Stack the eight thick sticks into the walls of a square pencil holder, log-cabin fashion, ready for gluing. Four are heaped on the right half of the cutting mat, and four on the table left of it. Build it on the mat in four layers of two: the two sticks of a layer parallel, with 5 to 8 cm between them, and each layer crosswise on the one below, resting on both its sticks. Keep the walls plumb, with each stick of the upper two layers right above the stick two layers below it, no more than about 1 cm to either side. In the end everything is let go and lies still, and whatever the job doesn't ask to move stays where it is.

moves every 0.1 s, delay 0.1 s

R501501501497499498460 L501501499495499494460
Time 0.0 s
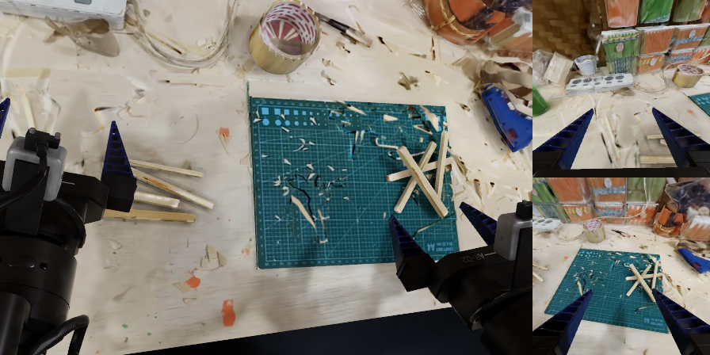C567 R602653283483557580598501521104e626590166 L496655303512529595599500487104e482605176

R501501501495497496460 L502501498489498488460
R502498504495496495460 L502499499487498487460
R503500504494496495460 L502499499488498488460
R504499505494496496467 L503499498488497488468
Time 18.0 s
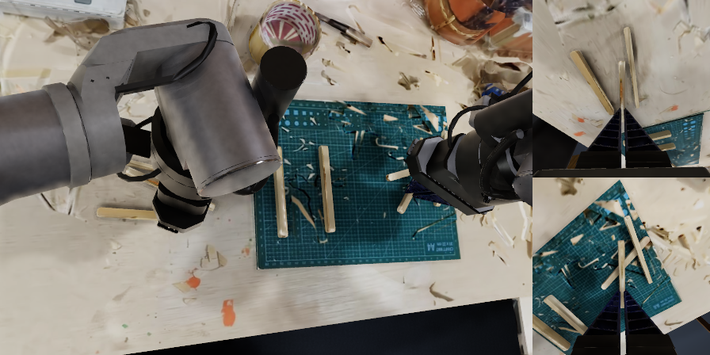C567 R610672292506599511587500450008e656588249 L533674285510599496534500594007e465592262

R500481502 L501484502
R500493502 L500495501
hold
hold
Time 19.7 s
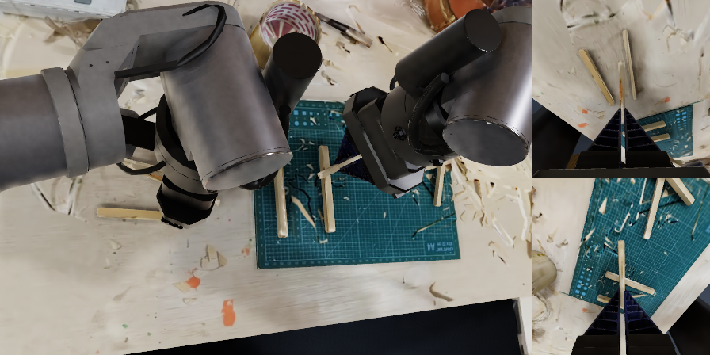C567 R578665297503600504545502410008e635595264 L533669285511599496534500594007e464590263

R478500505500510502493e487493514
R486504504499511501493
R483508503498517501493
R483509503499518502493
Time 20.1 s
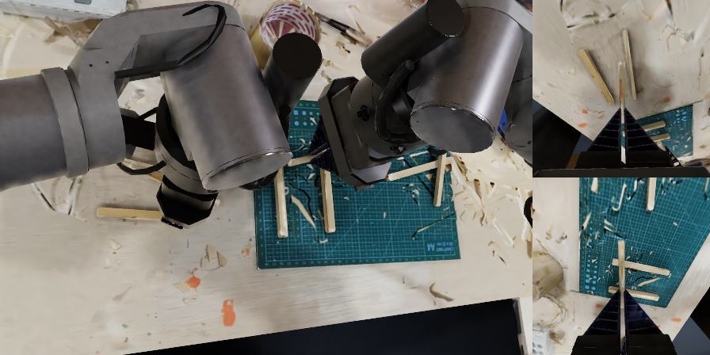C567 R569666299501600502525501403008e629595267 L533669285511599496534500594007e464590263

R489510503499518502493
R496512501499511501493e499501500
R499513500499503501493e501498501
R503510500
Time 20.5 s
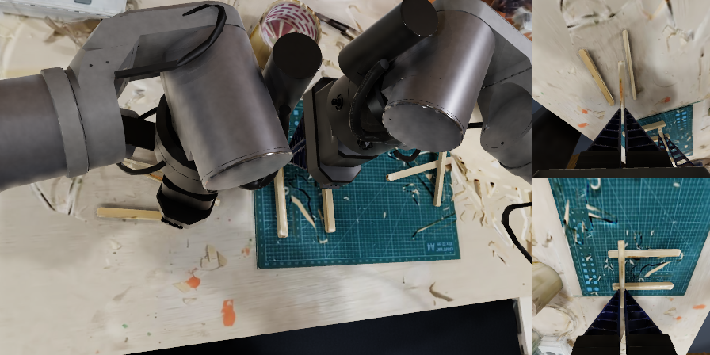C567 R564670300498600500506501400008e625597267 L533669285511599496534500594007e464590263

R502507500
R501503499500500499514
R501500499500500499514
R500491499500500500511
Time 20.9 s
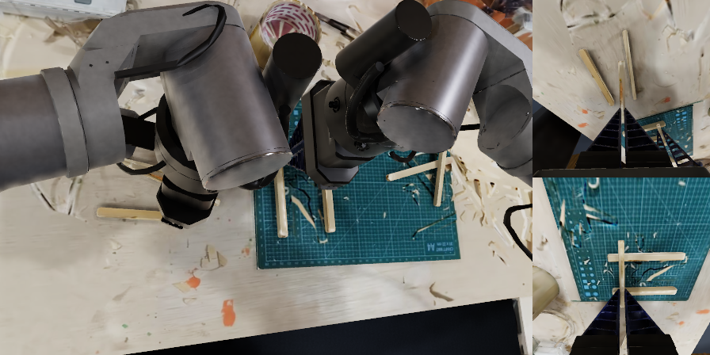C567 R565672300499600500506500400014e625597267 L533669285511599496534500594007e464590263

R500482500
R510482501501492500505 L511497499500496500494
R520486501502485499505e520483506 L522494498500492500494
R529491500501485498500e526482503 L534493497500493499494
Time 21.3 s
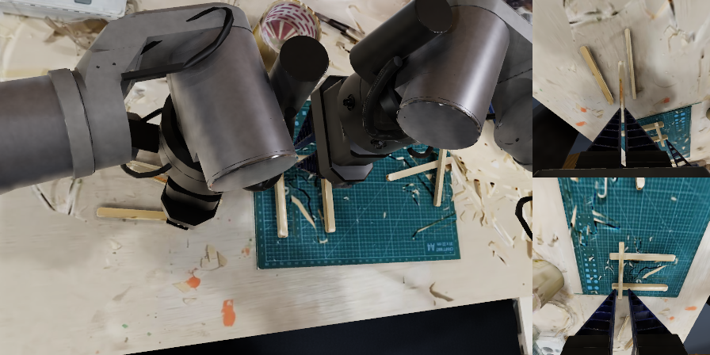C567 R567667300499600501514501401023e628595268 L535668285510599497529500596007e466591264

R531493499501485498500 L536494497500494500494
R528496499501488499500 L531496497500495500494
R528498498501489499500 L531498496500495500494
R531498498501489499500 L533500496499494500494
